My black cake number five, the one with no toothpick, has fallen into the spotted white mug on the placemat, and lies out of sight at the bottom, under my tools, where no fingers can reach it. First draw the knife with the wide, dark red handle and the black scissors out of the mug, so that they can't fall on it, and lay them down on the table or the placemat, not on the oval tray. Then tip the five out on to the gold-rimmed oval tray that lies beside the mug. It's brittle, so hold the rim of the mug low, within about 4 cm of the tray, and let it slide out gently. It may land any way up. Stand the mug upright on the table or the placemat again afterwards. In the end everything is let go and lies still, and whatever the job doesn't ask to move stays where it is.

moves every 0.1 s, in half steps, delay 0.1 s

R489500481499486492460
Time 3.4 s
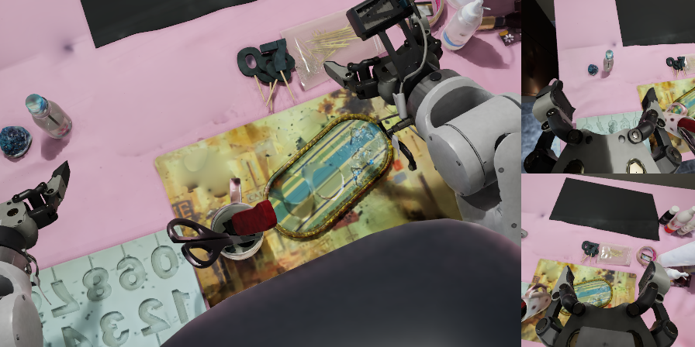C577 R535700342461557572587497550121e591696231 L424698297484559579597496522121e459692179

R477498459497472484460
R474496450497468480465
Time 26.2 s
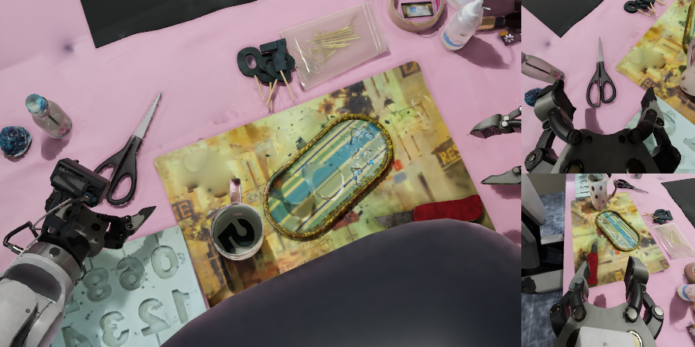C577 R574721306411544487485500599065e641633264 L449735301534552578588510454119e400651197

L546488439509502488500
L547494436509502488500
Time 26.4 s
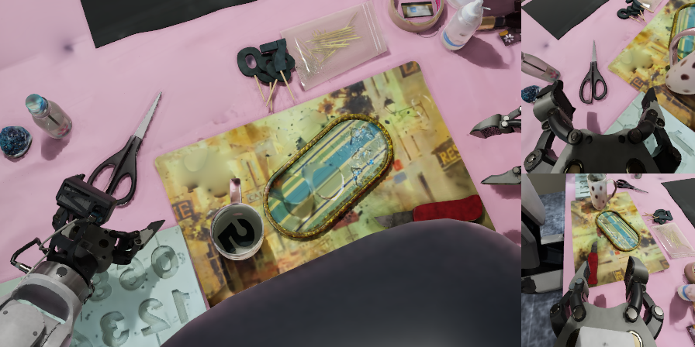C577 R574721306411544487485500599065e641633264 L453733295536548580589509455120e399651193

L530498458504500494500e504510469
L531498457504500492500e504510469
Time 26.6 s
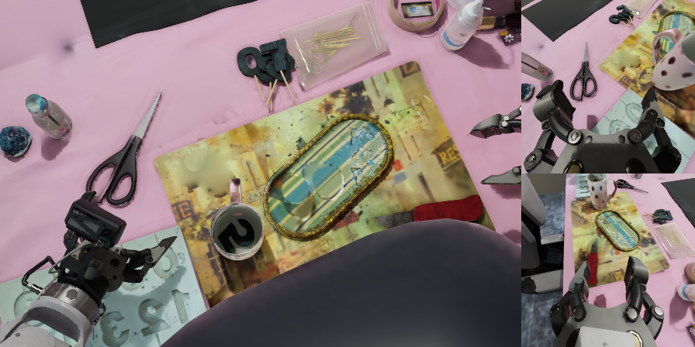C577 R574721306411544487485500599065e641633264 L457733290538545581589507454120e399651190

L538490452509500490500
L549494440509502488500
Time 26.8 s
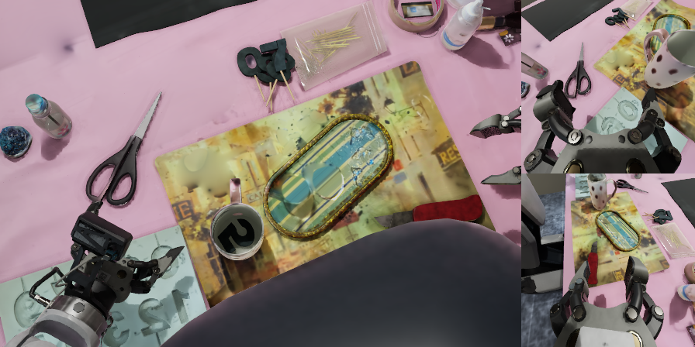C577 R574721306411544487485500599065e641633264 L460732286539541582589506455120e399652187

L533498456504502492500
L535500462504500494500
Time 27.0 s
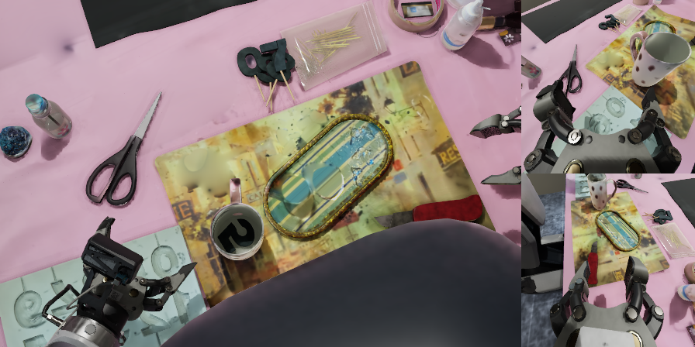C577 R574721306411544487485500599065e641633264 L464732282541538583589505454120e400653186

L545496461510500492500
L561500451507502489500
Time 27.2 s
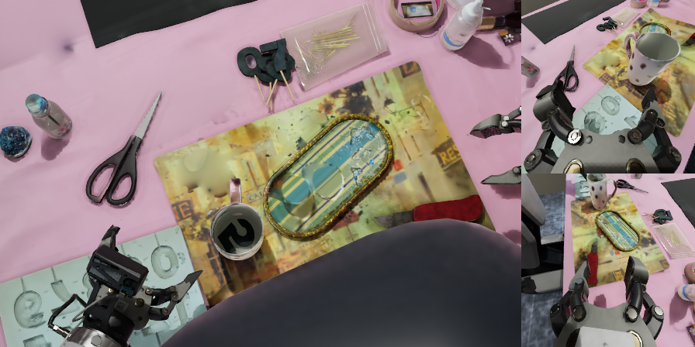C577 R574721306411544487485500599065e641633264 L467731277541535584589505455120e400654184

L543502466504500492500
L539502478504500494500
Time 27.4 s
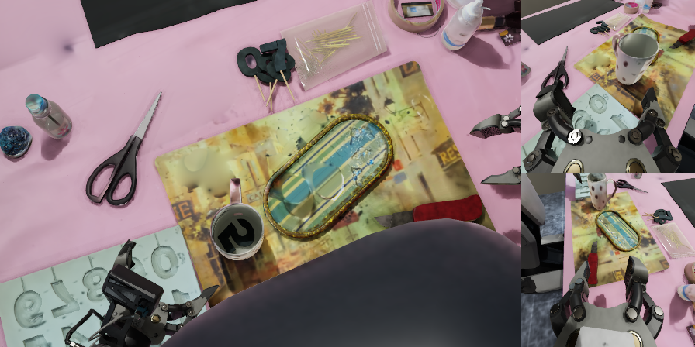C577 R574721306411544487485500599065e641633264 L472732273542531585589503455120e402656183

L536502483504500494500
L534504483
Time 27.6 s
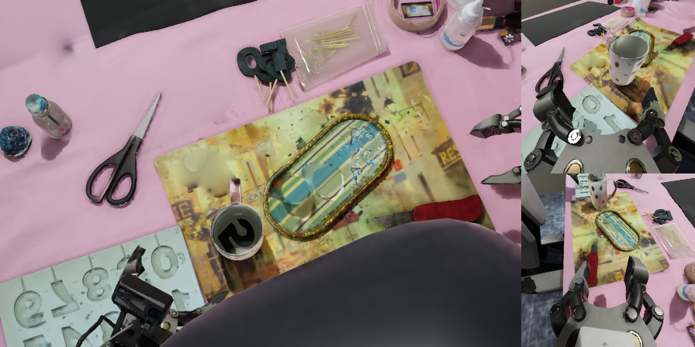C577 R574721306411544487485500599065e641633264 L476732271543529586589502455120e403658183

L527504486501500497500
L522502490503502497500e512516492
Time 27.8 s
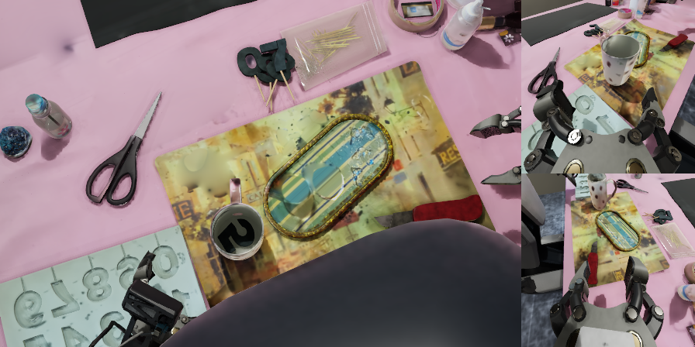C577 R574721306411544487485500599065e641633264 L479732270543528586589501455120e404660183

L518502491
L511502496
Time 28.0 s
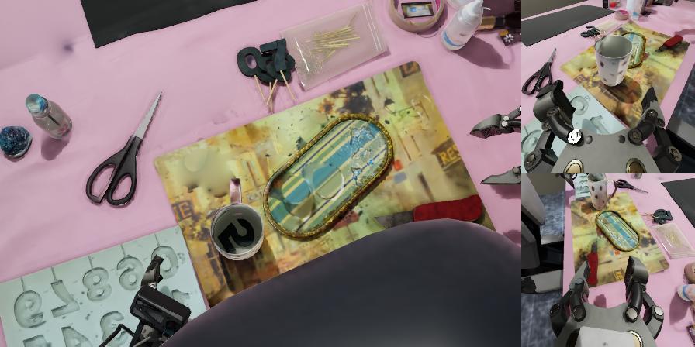C577 R574721306411544487485500599065e641633264 L481732268544527586589501454120e405661182

L514500497501498497500
L513500495
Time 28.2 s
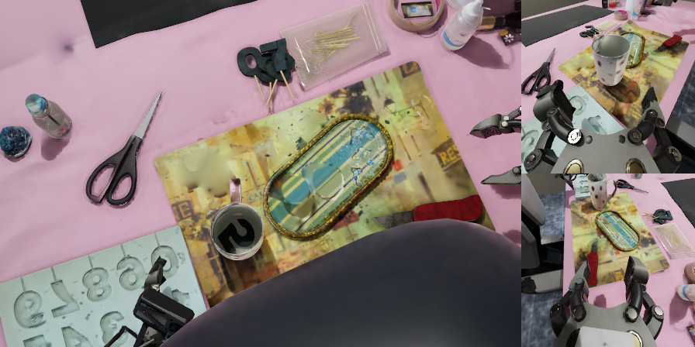C577 R574721306411544487485500599065e641633264 L482733268544527586589501454120e405662182

L513502495501500497500
L508500497
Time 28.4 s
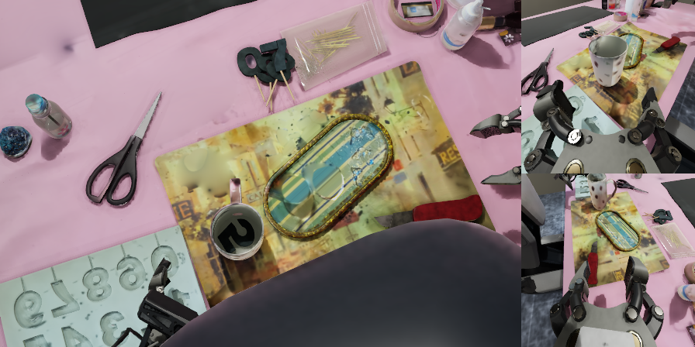C577 R574721306411544487485500599065e641633264 L484733267544526586589500454120e406663182

L504500499
hold
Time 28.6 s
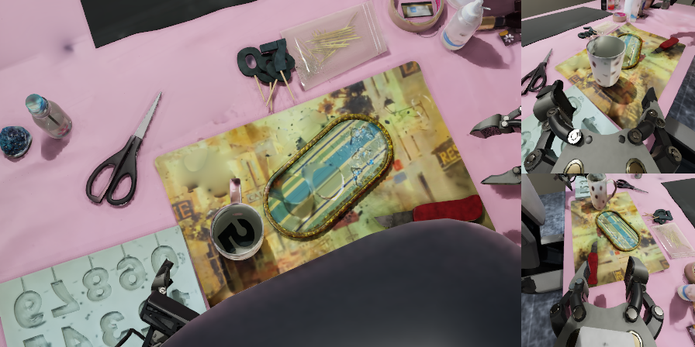C577 R574721306411544487485500599065e641633264 L485733267544525586589500454120e406663182

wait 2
L513506525
L527514552503500501500
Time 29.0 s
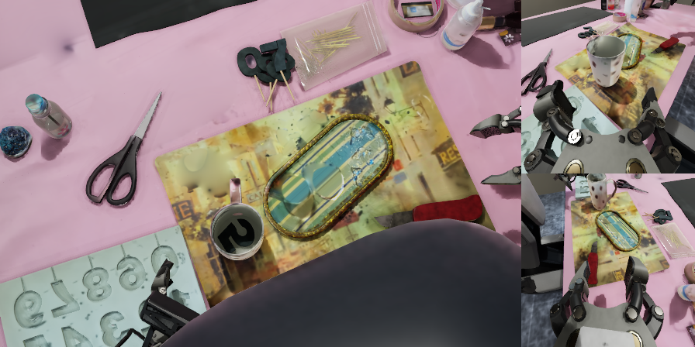C577 R574721306411544487485500599065e641633264 L485733268544525586589500454120e407664183

L521508548
L517508547
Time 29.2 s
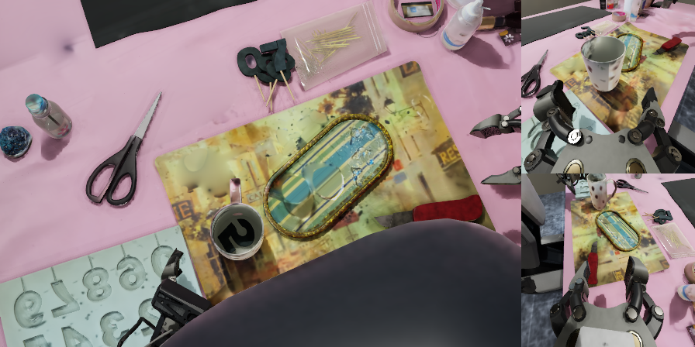C577 R574721306411544487485500599065e641633264 L488734272545525586589500454120e409667185

L519514555
L523508558
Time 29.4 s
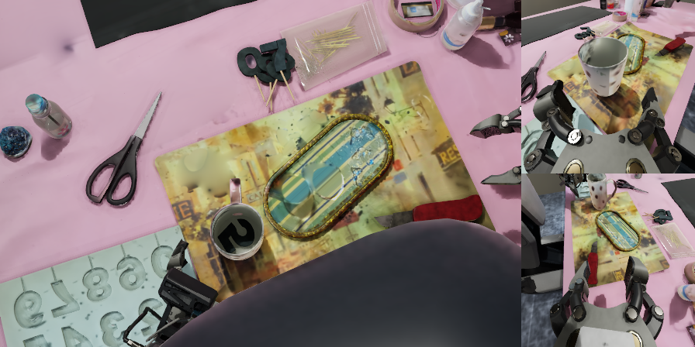C577 R574721306411544487485500599065e641633264 L490736276544525586589500454120e411669188

L519506548
L513506538
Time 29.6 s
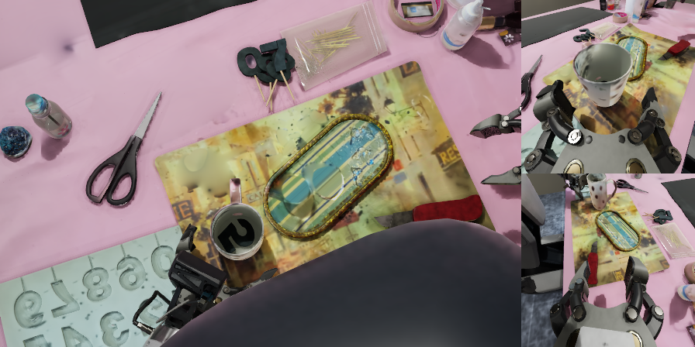C577 R574721306411544487485500599065e641633264 L493737281544525586589501454120e413672191

L512504534
L504500522500500500460
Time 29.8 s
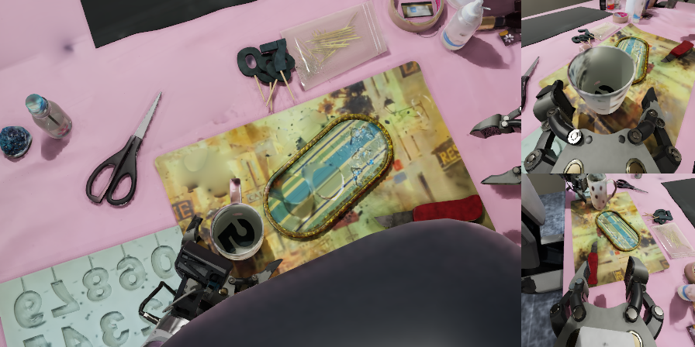C577 R574721306411544487485500599065e641633264 L494738284544525586589501454120e415673193

L500498511500500500460
L496498506500500500460
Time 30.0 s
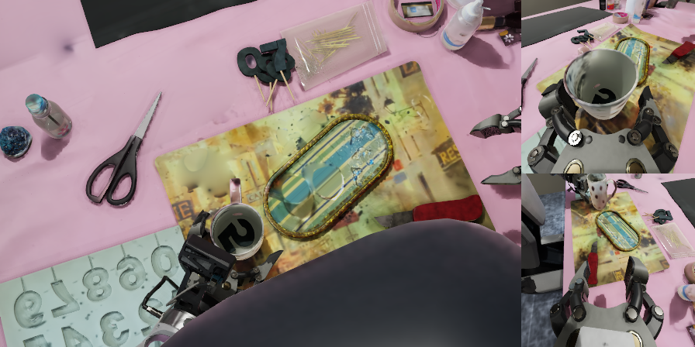C577 R574721306411544487485500599065e641633264 L495738285545525586589500454109e416674194

L498498505500500500460
L498498505500500500460
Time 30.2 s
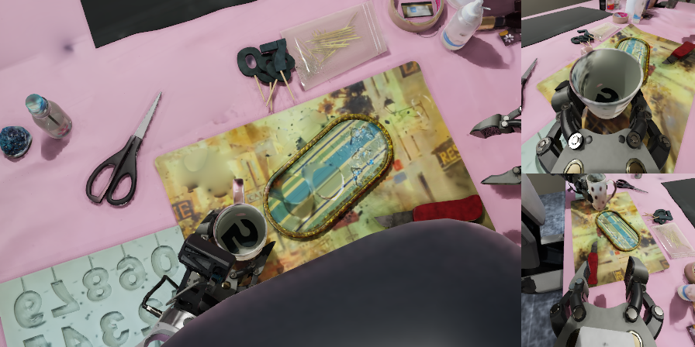C577 R574721306411544487485500599065e641633264 L495738285545525586589500454081e416674195

L496498506500500500460
L497498503500500500460
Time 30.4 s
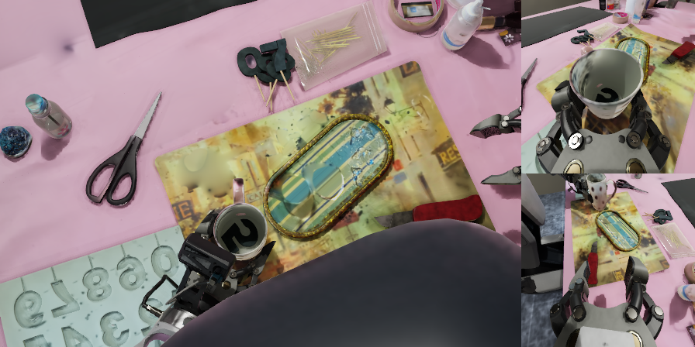C577 R574721306411544487485500599065e641633264 L495738286545525586589500454081e416674195

L497484503
L497468503
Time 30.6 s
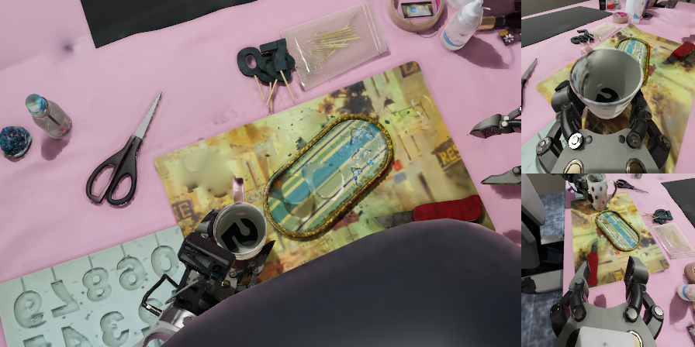C577 R574721306411544487485500599065e641633264 L495738286545525586589500454081e415673195

L501456502e486490486
L503452503e488490485
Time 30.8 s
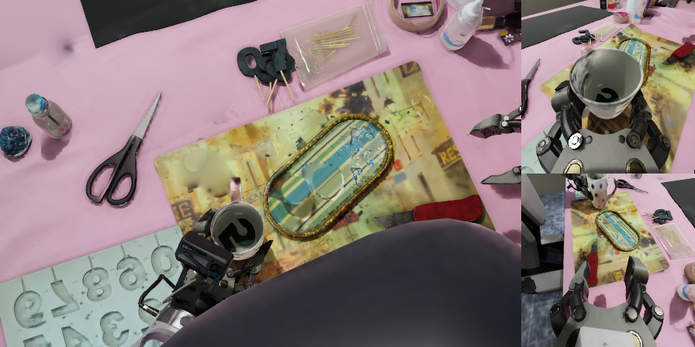C577 R574721306411544487485500599065e641633264 L494735286544526586589501454081e414672194

L504470501
L504486499
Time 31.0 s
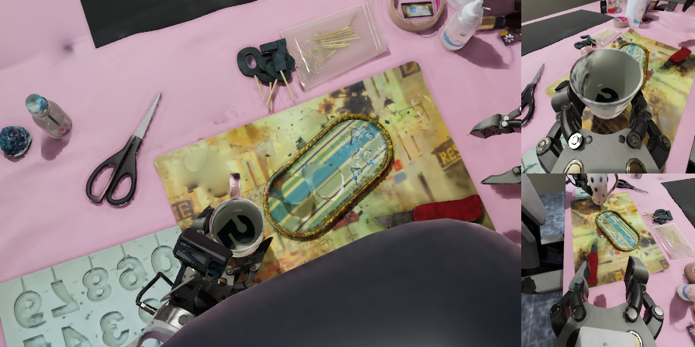C577 R574721306411544487485500599065e641633264 L494732286544526586589501454081e413671193

L504494499
L504494499
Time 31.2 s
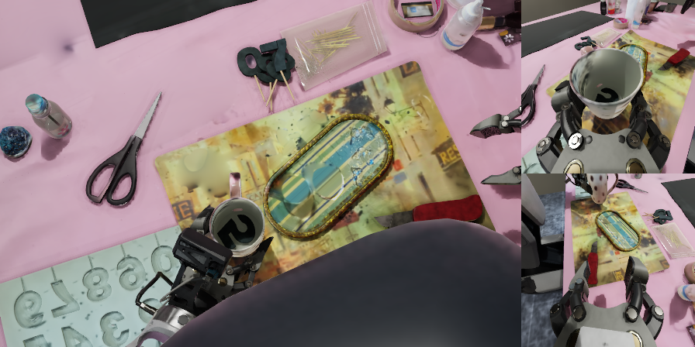C577 R574721306411544487485500599065e641633264 L494731286545526586589500454081e413671193

L504494499
L504494499
L502496499
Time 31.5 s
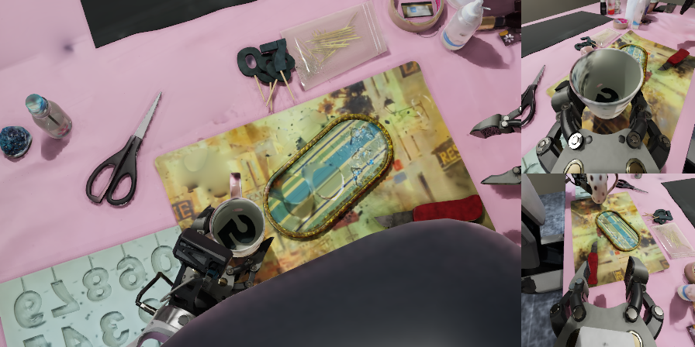C577 R574721306411544487485500599065e641633264 L494731286545525586589500454081e413671192

hold
hold
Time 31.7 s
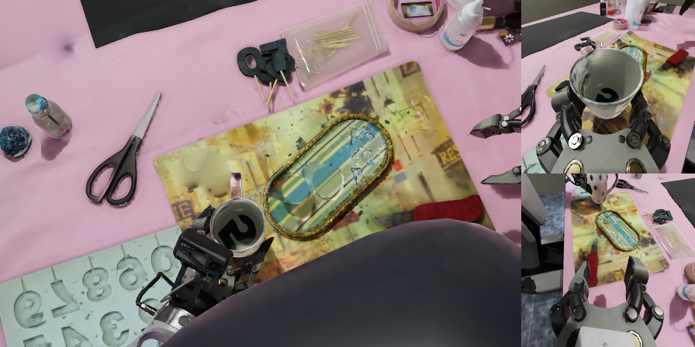C577 R574721306411544487485500599065e641633264 L494731286545525586589500454081e413671192

hold
L505502507499502515490
L507506514499504532490
L514500521498508537490
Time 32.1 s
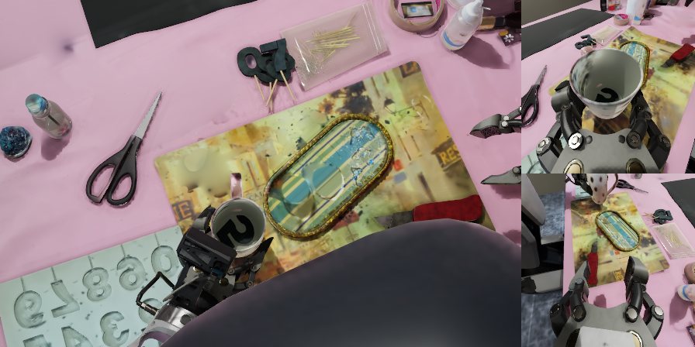C577 R574721306411544487485500599065e641633264 L494732286544528586589504454081e413671193

L516496522498508537490
L514496522498508537490
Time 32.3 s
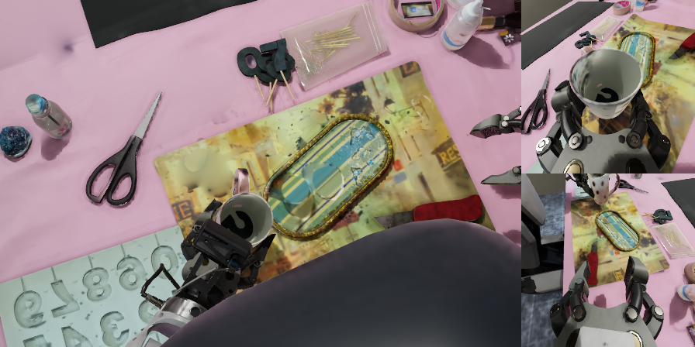C577 R574721306411544487485500599065e641633264 L495732288540537584585518451081e412670198

L516498522498508537490
L515498524498508537490
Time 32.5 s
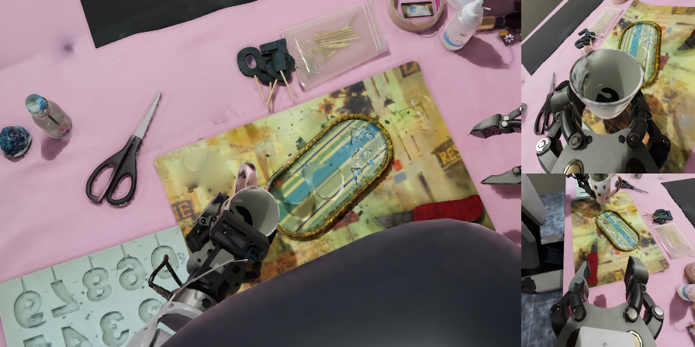C577 R574721306411544487485500599065e641633264 L496733290537543582581529449081e412669203

L517496524500510536490
L515496524501510538490e519498548
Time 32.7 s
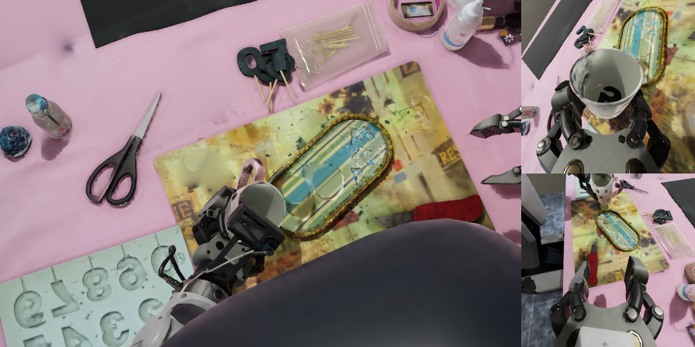C577 R574721306411544487485500599065e641633264 L497733292533549581575539446081e413668208

L515498524501508538490e524500549
L515498524501506538490
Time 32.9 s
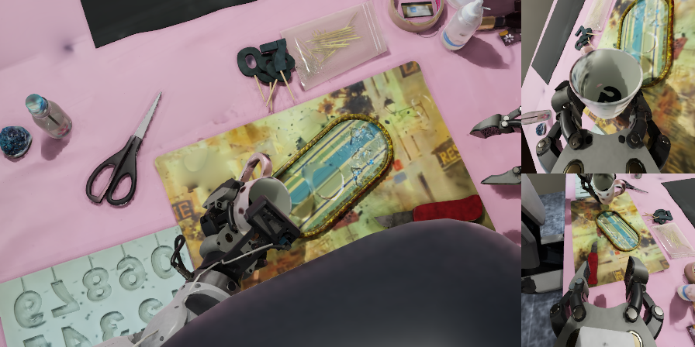C577 R574721306411544487485500599065e641633264 L498733294528553580567549444081e415667213

L514498527503508537490
L512500528503508537490
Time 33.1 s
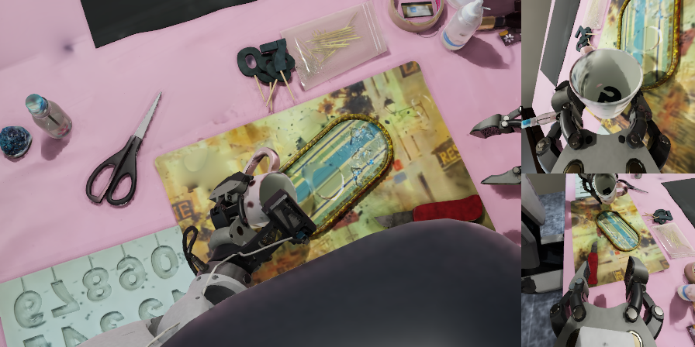C577 R574721306411544487485500599065e641633264 L500733296523557579559557443081e418667218

L511500526501508540490
L511500526503508539490
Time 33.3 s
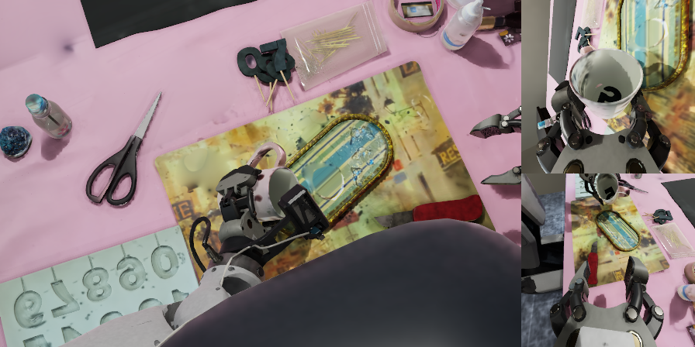C577 R574721306411544487485500599065e641633264 L501733299517559579549565441081e421666224

L512498528505508538490
L509502526503508539490
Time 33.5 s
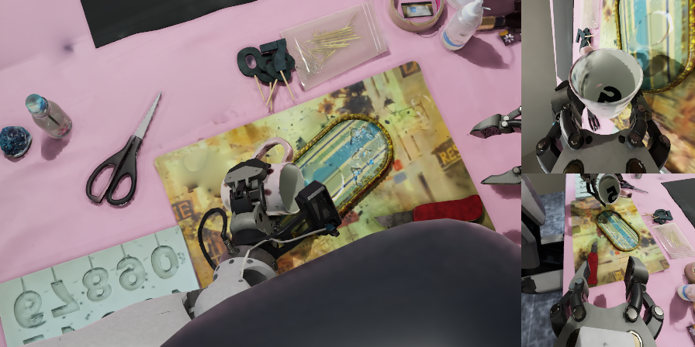C577 R574721306411544487485500599065e641633264 L502733300512560579541570441081e424666228

L511500526503508539490
L509500526506506540490e550502533
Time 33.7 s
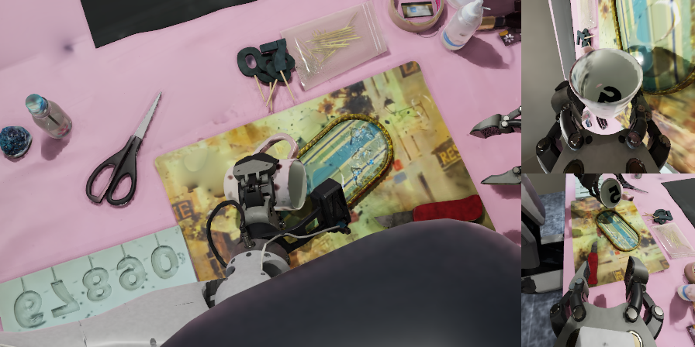C577 R574721306411544487485500599065e641633264 L503734302506561579529575440081e429665232

L509500526506506540490e552504528
L510502522505506538490
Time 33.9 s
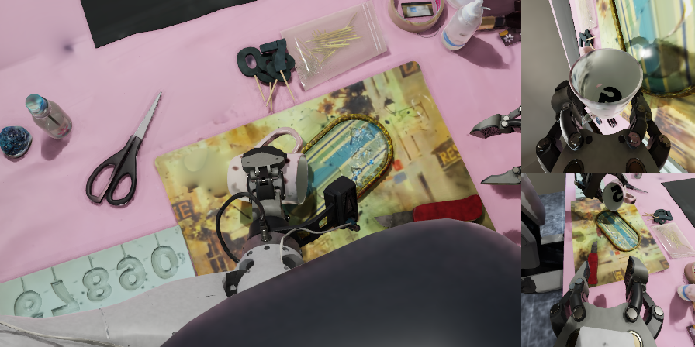C577 R574721306411544487485500599065e641633264 L504734305498560580513580441081e435665237

L510502522505506538490
L509498524508506540490
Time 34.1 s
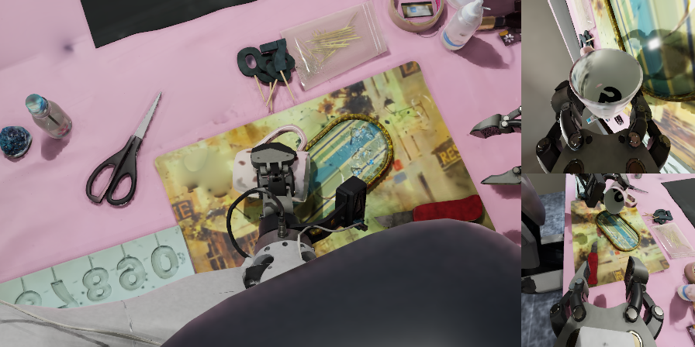C577 R574721306411544487485500599065e641633264 L505734307492558581501581442081e441666239

L509498524508506540490
L508496516505504532490
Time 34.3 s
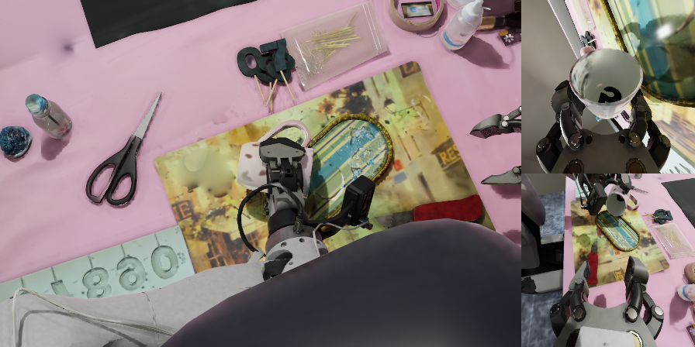C577 R574721306411544487485500599065e641633264 L507734309486555582489582444081e446665242

L504494511504502524490
L503494508505500520490e525510498
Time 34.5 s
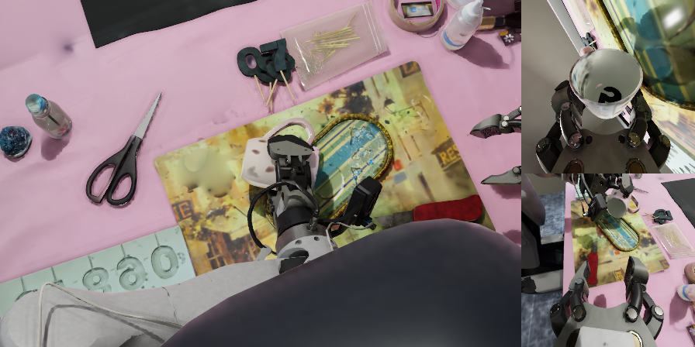C577 R574721306411544487485500599065e641633264 L508734310482552583480581445081e451665243

L500494506504500518490e523514494
L502496499503498516490
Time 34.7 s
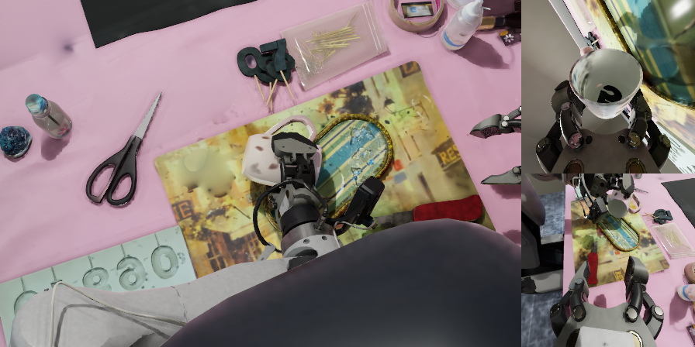C577 R574721306411544487485500599065e641633264 L508733311480550584474580446081e453666243

L503494501504498518490
L504494501504500518490
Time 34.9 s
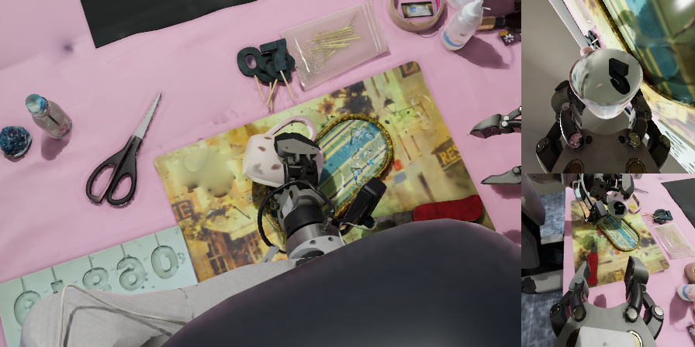C577 R574721306411544487485500599065e641633264 L509733311477548585470579447081e455667242

L504494501504500518490
L504492501504498518490e518530474
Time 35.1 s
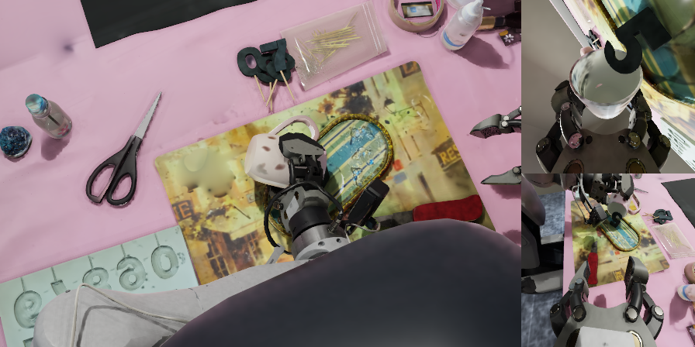C577 R574721306411544487485500599065e641633264 L509733311474546585466578448081e458668242

L504492501504498518490e514554450
L500498494501496515490
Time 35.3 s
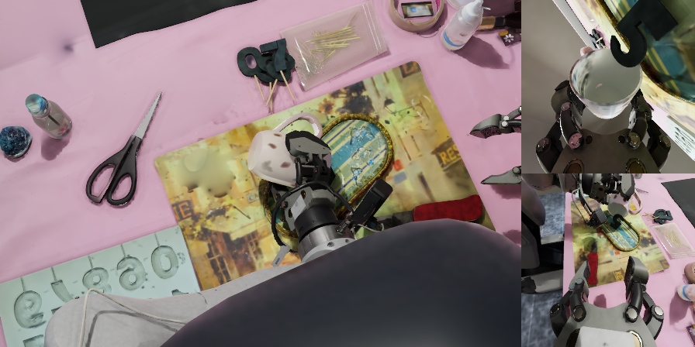C577 R574721306411544487485500599065e641633264 L511731311472542587459577450081e460671240

L495502493501496515490
L497500497501496510490
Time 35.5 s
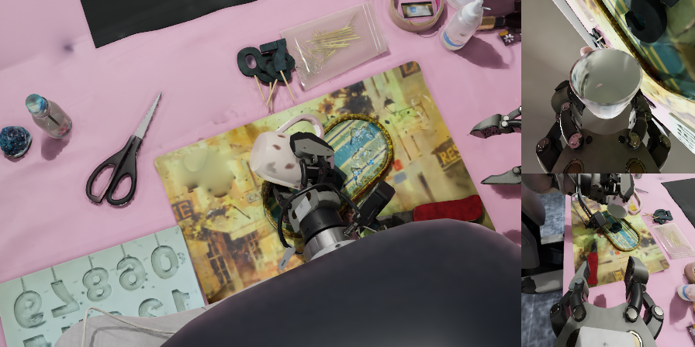C577 R574721306411544487485500599065e641633264 L511731311470540587456575450081e461675235

hold
hold
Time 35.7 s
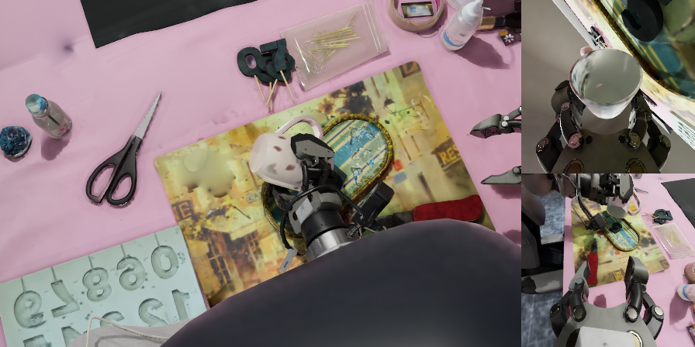C577 R574721306411544487485500599065e641633264 L511731310468539586454574450081e462677233

L496496501
L496496501
